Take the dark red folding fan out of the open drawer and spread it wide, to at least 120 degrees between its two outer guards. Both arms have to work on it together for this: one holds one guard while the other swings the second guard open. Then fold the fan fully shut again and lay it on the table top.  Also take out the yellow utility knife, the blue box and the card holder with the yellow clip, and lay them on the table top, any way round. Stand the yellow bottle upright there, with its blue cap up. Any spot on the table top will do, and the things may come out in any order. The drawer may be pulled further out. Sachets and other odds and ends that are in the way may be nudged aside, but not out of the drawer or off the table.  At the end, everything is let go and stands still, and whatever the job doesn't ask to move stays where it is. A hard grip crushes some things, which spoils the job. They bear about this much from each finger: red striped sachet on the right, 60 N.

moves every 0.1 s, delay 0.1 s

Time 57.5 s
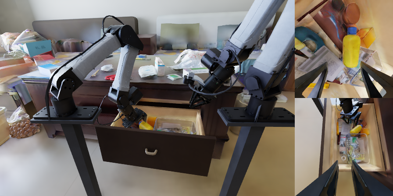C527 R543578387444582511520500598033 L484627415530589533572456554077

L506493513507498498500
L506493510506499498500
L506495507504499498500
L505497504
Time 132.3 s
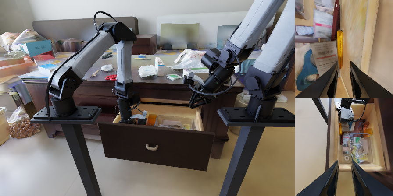C527 R543578387444582511520500598033 L475627394518591462486464408029

L495499496498500503500
L495499496498500502500
L496499496
L497499496
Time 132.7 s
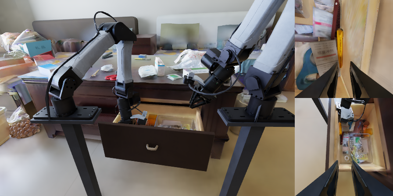C527 R543578387444582511520500598033 L475627394517591462486464408029

L497499496
L497499496
L497499496
L497499496
R497508495498500492500 L497499496
R494515491496500484500 L497499496
R493523490495501476500 L497499496
R496526495496504473500 L497499496
R501529500497506471500 L497499496
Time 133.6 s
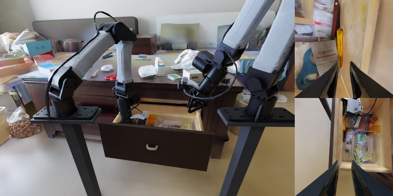C527 R539584382458590504514502599033 L475627394517591462486464408029

R505530501497507470500 L497499496
R507530502498507469500 L497499496
R508529501498506469500 L497499496
R509535501499505475500 L497499496
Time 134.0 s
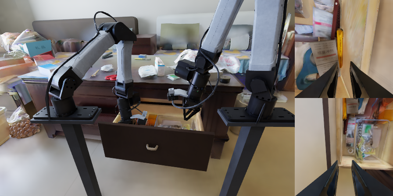C527 R536594382485599500516503599033 L475627394517591462486464408029

R510541500499504480500 L497499496
R512540499500504485500 L497499496
R506525502502503491500 L497499496
R499511507504502497500 L497499496
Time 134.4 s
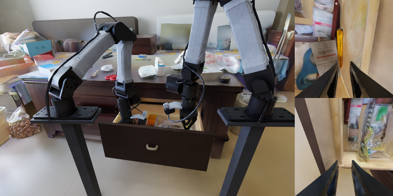C527 R539605380499600496519504598033 L475627394517591462486464408029

R496502504505501499500 L497499496
R497502498504500498500 L497499496
R499502487503500497500 L497499496
R499502480503501497500 L497499496
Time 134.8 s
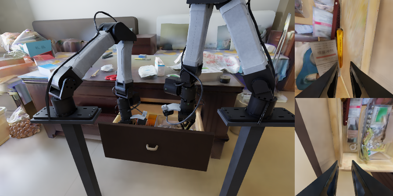C527 R537605380497600498518503598033 L475627393517591462486464408029

R501502474502501497500 L496499500501500503500
R502501472502502497500 L495500504505501504500
R502500467500502497500 L495501514513502504492
R502500464499502497500 L498503528520503504492
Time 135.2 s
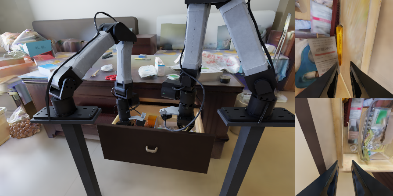C527 R535605373499600503518497598033 L468627388509591459488460409024

R503499468498502498500 L505504543528504502485
R504500472497502498500 L515505559534504499489
R504500473493501499500 L521504568539504497490
R504501473491501500500 L529502569535502493500
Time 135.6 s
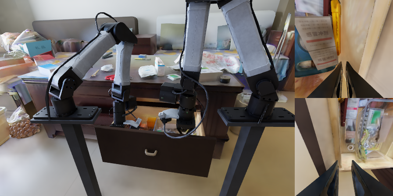C527 R535605372501599511519489598032 L460628386495594466486466407008

R503501472489501500500 L537500568531501489500
R503501472488500500500 L544499569528499486500
R503502472488500500500 L545498566526499485500
R503502472488500500500 L545497564525499485500
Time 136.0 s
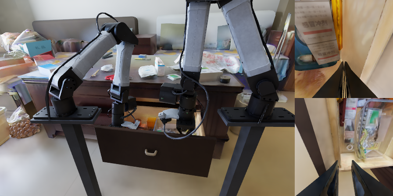C527 R535605372501599512520488597032 L458629388491596472485471406004

R503502472488500500500 L545497562524499485500
R503502472488500500500 L544496558522499485500
R503502472488500500500 L537497559526501488500
R503502472488500500500 L528500550525502491496
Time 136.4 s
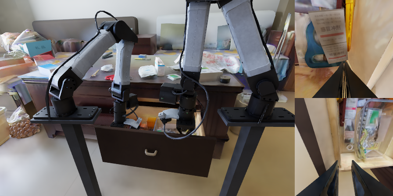C527 R535605372501599512520488597032 L464628397496599484484483403004

R503502472488500500500 L516502539523502495500
R503502472488500500500 L511510527517502496500
R503502472488500500500 L510516521513501495500
R503502472488500500500 L509522516509500495500
